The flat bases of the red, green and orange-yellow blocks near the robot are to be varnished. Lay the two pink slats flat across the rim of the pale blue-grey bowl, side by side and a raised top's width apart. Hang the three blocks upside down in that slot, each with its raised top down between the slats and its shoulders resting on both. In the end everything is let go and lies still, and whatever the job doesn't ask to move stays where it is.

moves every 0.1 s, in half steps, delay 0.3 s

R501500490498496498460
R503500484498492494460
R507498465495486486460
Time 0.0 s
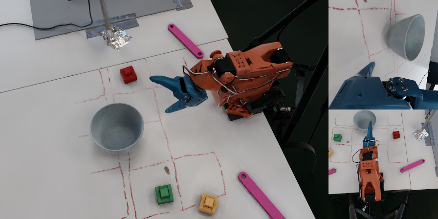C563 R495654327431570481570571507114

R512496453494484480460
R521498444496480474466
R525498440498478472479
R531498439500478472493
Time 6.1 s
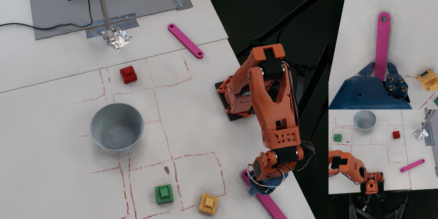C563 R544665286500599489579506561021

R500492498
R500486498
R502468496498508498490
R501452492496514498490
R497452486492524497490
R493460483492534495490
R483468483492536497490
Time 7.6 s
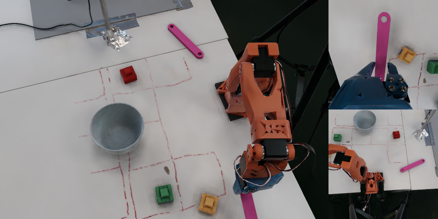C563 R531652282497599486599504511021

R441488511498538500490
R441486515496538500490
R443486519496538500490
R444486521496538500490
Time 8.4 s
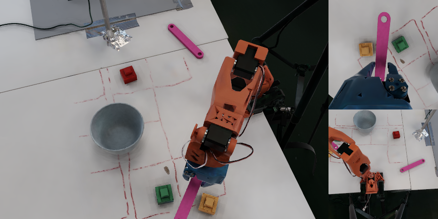C563 R508648288490599487591504459021

R447484537496538502490
R449482540498538500490
R450480544498538500490
R455484544498536502490
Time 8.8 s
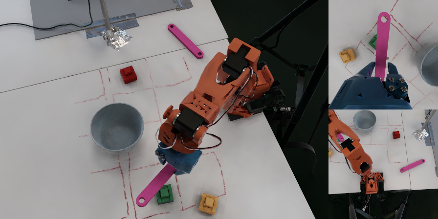C563 R496646295486598488577503436021

R463486539498530502490
R471488533500524500490
R483490517498514500490
R487496517500512500490
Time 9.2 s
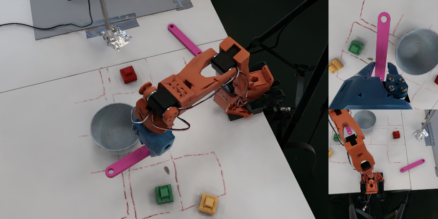C563 R487643303484598492559503420021

R488500521500514498490
R488500521502514498490
R489498515500512498490
R489498515500510500490
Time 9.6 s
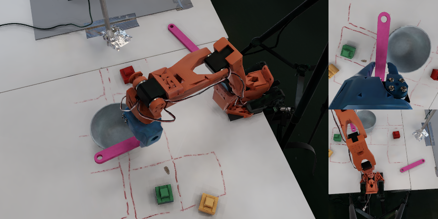C563 R484643307485599494552503414021

R491498513500508500490
R495500510502508498490
R495504510502506496490
R495504510502506498490
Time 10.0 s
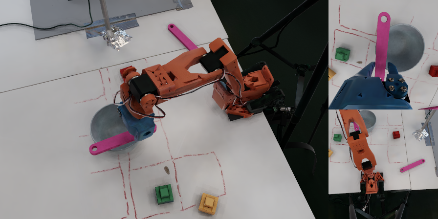C563 R482643310486599496547503412021

R499500506
R498496504
R498496502
R498496502
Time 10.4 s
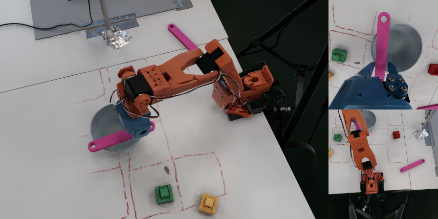C563 R481644311488599498545503411021

R498496502
R498496504
hold
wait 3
R498504504502498498507
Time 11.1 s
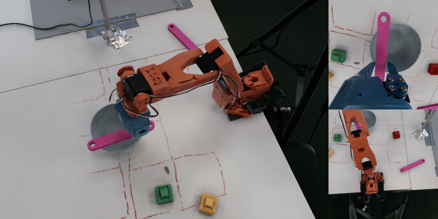C563 R481644311488599498544503410021

R495510506
R496508504
R498510504502496498500
R498514504
R496512502
R498510502
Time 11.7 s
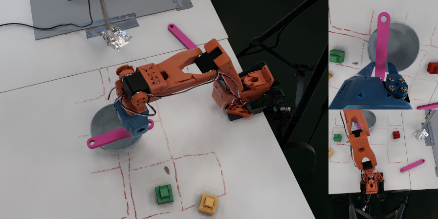C563 R481645312490599499542503409021

R498512502
R500508500
hold
hold
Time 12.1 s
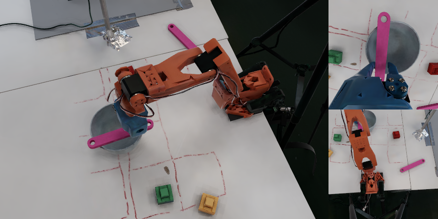C563 R481648313491600499542503409021

hold
R500502500500496500517
R500502500500496500517
R500500500500498500512
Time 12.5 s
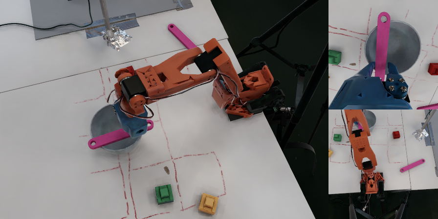C563 R481648313491600499543503410021

hold
hold
hold
hold
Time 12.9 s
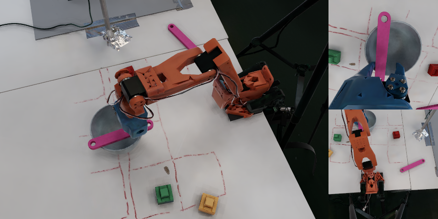C563 R481648313491600500544504410037

R503492492500496502500
R506484481498490502500
R509468485497492508500
R512458495493496513500
R507468513495504508500
R505488532500512502500
R500500550502520498500
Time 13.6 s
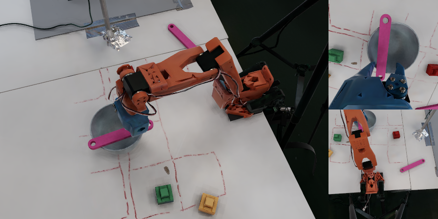C563 R481642312484599495545503411037

R493506563502526498500
R496510567502530498500
R498512568500530500500
R498508552500524500500
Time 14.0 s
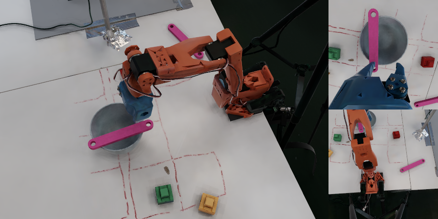C563 R481641321485599498534504406037

R504510552500524498500
R507512564500528498500
R506510552500524498500
R510510549500524498500
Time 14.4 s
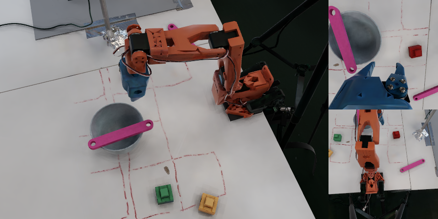C563 R481644334486599502515504401037

R517512559500530498500
R514510547500524498500
R518510545500524498500
R527514556500530498500
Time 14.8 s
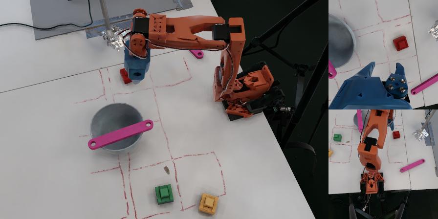C563 R484646346489599505494504400037

R522510542500522498500
R525510540500524500500
R534512551500532500500
R525510536500522498500
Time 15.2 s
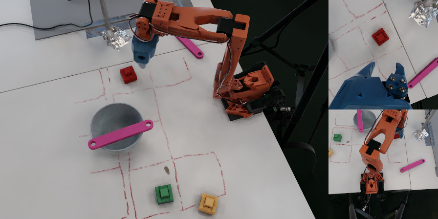C563 R488648356491599506477504403037

R527510532500522500500
R542514543500532500500
R531508530500524500500
R530508526500522500500
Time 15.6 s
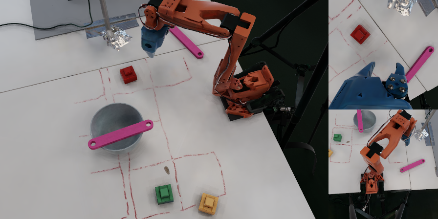C563 R494651365493599508459504409037

R545514536500532500500
R532510523500522500500
R527508516500518500500
R534510519500524500500
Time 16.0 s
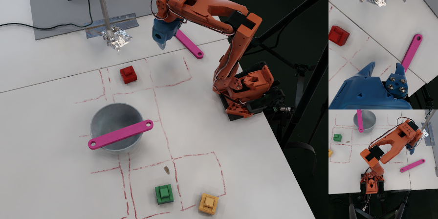C563 R502653372495599509440504420037

R536512519500524500500
R519506510500512500500
R515508507500510500500
R517510507500512500500
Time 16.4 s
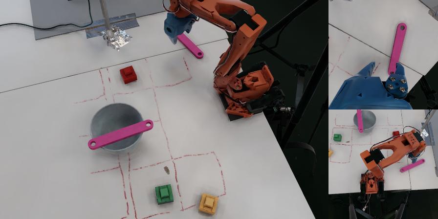C563 R508655376496600509429504430037

R517510507500510500500
R512508505500508500500
R512508505500508500500
R506504503
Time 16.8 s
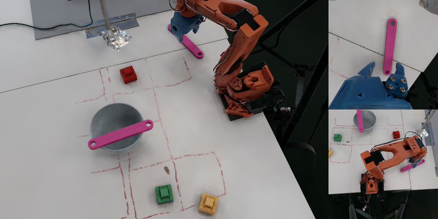C563 R512657377497600509424504435037

R504508502
R504512502500504500500
R506512501
R504508500
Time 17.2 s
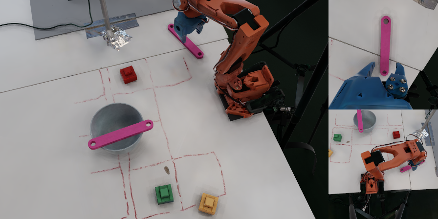C563 R513658378497599510422504437037

R502504500
hold
hold
R500510500
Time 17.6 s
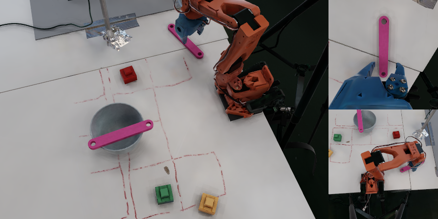C563 R514659379496599511421504439037

R500518500
R502514500
R502512500
R502514500
R502516498
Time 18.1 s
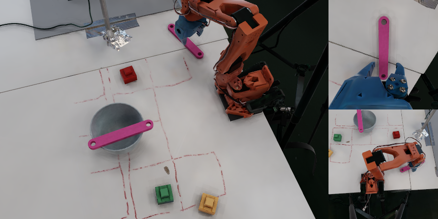C563 R514661379496599511421504439037

R502514500
R502512500
R502512500
R500510500
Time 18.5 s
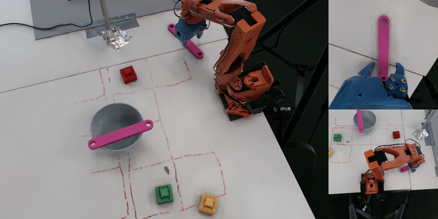C563 R514664379496599511421504439037

R500504498
hold
hold
R502502498498502500464
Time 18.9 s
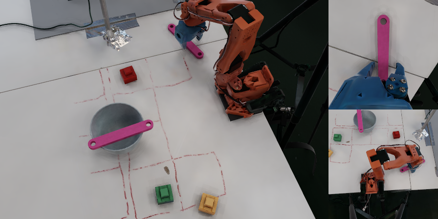C563 R514666379497599511421504439037

R502502500500502500464
R500500500500500500476
R500500500500500500481
R500500500500500500481
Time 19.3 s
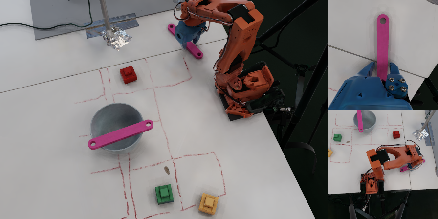C563 R514666379497599511421504439021

R500500500500500500481
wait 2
R494492497500498500490
R490484495500494500490
R479472494500486500490
R467458495502482502490
R451460488504472502490
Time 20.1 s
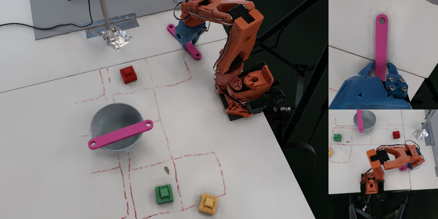C563 R514665378498600509421504439020

R440466481504466502490
R438470473502462502490
R437476467502462502490
R439478461502462502490
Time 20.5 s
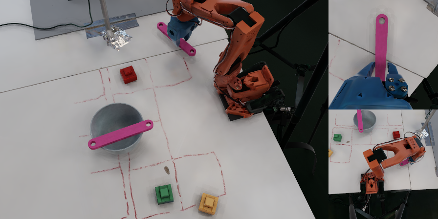C563 R505658376495599510433504426020

R442478457502462502490
R465486471500476502490
R469488468500478502490
R456482453500470502490
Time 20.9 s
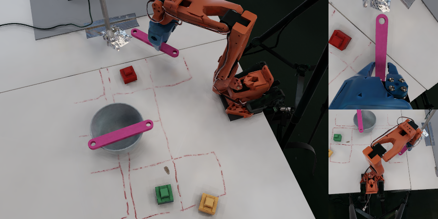C563 R493653368491599509455504411020

R467486465500476502490
R471486462502476504490
R463482447500468504490
R472484458500474502490
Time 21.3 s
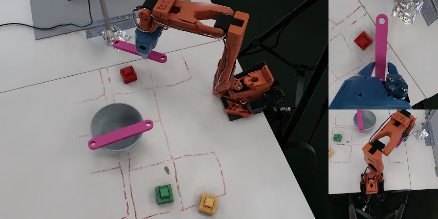C563 R487651362489599508470505405020

R476486458500478502490
R471482442500470504490
R478486452500474504490
R482486451500476504490
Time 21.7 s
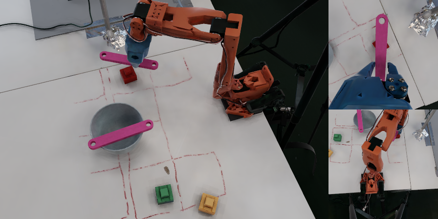C563 R481648353486599507487505401020

R481482437500470502490
R484484447500476504490
R488488449500478504490
R491488445500474502490
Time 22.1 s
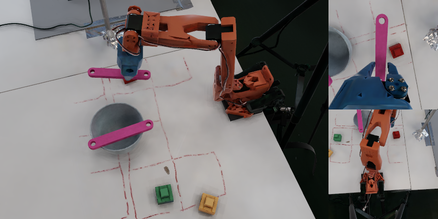C563 R477645342483598504507505400020

R494488446500476502490
R495492466500486502490
R500498472500486500490
R501500470500486498490
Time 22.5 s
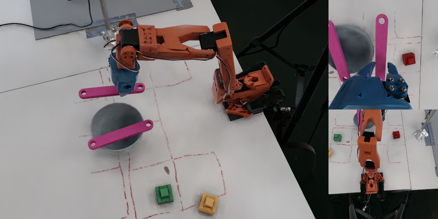C563 R475642332481598501523505403020

R501500470500488496490
R500500476500490498490
R500500478500490500490
R502500480500492498490
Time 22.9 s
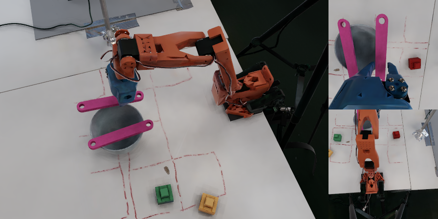C563 R475643327483598500530505405020

R503504484502492496490
R503508484502492496490
R503506486502494496490
R501502490
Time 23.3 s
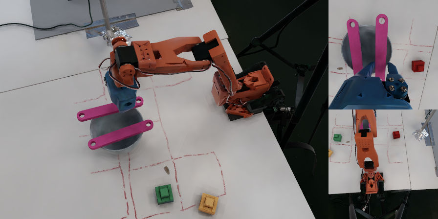C563 R475643324484599499535505406020

R501498494
R501498494
R501498494
R501498494
